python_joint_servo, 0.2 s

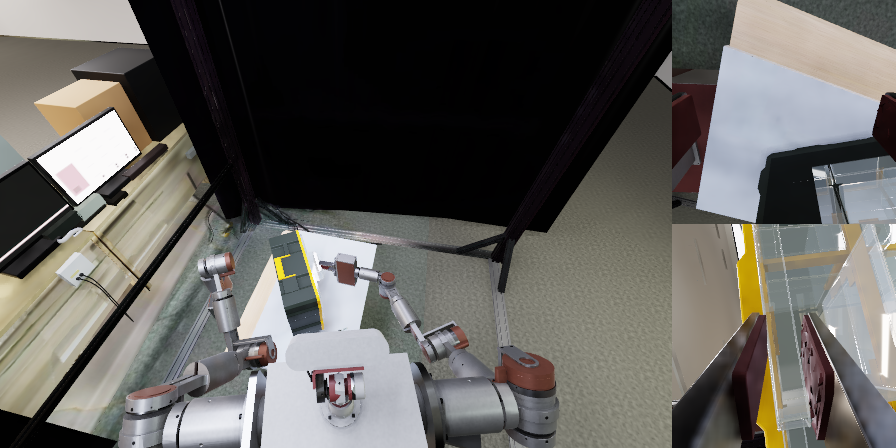R joints 136 -95 -107 -33 101 54 -4, 641 45 286, 37 92 -9, -14 -4 -99, 15. L joints -120 -106 84 -104 23 132 -79, 464 431 270, -2 -1 -100, 100 4 -2, 84. Camera -121 0 1387, 67 -2 -74, -6 -100 -3
right.servo_j([2.369, -1.658, -1.876, -0.571, 1.767, 0.936, -0.072])
right.gripper.move(0.015)
left.servo_j([-2.090, -1.857, 1.465, -1.814, 0.399, 2.300, -1.386])
left.gripper.move(0.084)

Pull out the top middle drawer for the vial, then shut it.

right.servo_j([2.376, -1.640, -1.902, -0.571, 1.801, 0.939, -0.067])
right.gripper.move(0.010)
left.servo_j([-2.086, -1.854, 1.463, -1.818, 0.398, 2.301, -1.382])
